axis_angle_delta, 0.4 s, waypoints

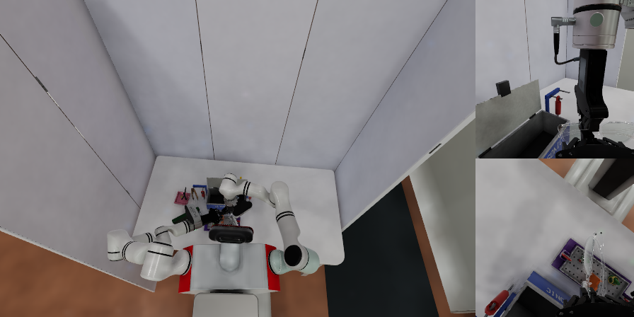R 315 6 149, 0 0 -100, -55 83 0, 4. L 303 41 163, 46 -82 -34, -87 -49 0, 0. Camera -186 -14 1447, 54 -1 -84, 0 -100 1

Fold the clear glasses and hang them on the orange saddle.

right position: 0.0 0.0 0.0; rotation: 0.83 0.33 -0.46 0.1; gripper: 0.0
left position: -0.8 1.4 0.8; rotation: -0.70 0.35 -0.62 0.1
